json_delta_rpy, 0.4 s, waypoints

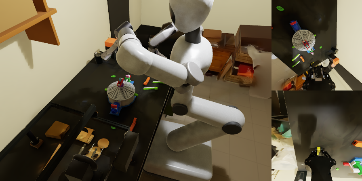R 329 -393 13, 17 3 -98, -12 99 1, 16. L 412 -37 347, 24 -43 -87, 86 -32 39, 37. Camera 44 879 976, 21 -69 -69, -96 -29 0

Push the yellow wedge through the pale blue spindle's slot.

{"right": {"position": {"x": -1.4, "y": -0.4, "z": 8.4}, "rotation": {"roll": 0.1, "pitch": 0.2, "yaw": -0.1}, "grip": 0.00}, "left": {"position": {"x": 0.1, "y": 0.2, "z": -0.6}, "rotation": {"roll": 0.1, "pitch": 0.1, "yaw": 0.0}, "grip": 0.54}}
